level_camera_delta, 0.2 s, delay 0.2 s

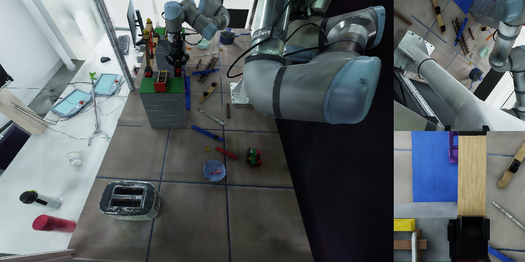R -105 616 877, 0 100 -1, 100 0 1, 31. L 332 243 713, 5 62 78, -55 -64 54, 38. Camera 1019, 1 82 57, 100 -1 0

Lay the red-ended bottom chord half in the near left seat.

R494498501501497499469 L500500500500500500501
